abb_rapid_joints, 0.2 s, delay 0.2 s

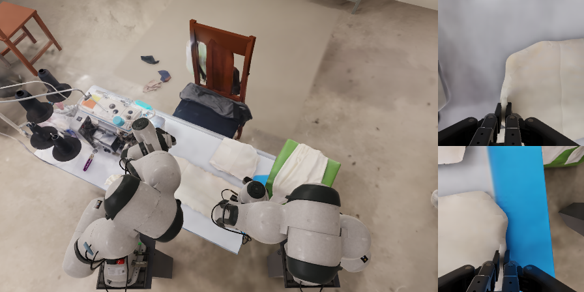R joints -53 -18 130 -162 89 169 24, 176 -121 23, 7 10 -99, -55 -82 -12, 9. L joints 77 -41 -103 -146 -67 132 64, 395 265 66, -3 -4 -100, -59 -81 5, 9. Camera -145 -40 1288, 46 1 -89, -1 -100 -2
T_ROB_R: MoveAbsJ [-52.7,-17.5,129.9,-161.6,89.4,169.2,24.0], vmax, fine, tool0;
T_ROB_R: g_MoveTo 9.5;
T_ROB_L: MoveAbsJ [77.4,-41.3,-102.9,-146.0,-66.8,132.0,63.8], vmax, fine, tool0;
T_ROB_L: g_MoveTo 9.4;

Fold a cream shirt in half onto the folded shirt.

T_ROB_R: MoveAbsJ [-40.3,-9.0,114.1,-166.5,65.0,173.3,43.5], vmax, fine, tool0;
T_ROB_R: g_MoveTo 0.1;
T_ROB_L: MoveAbsJ [71.2,-41.2,-95.6,-146.8,-63.0,128.8,60.9], vmax, fine, tool0;
T_ROB_L: g_MoveTo 0.1;
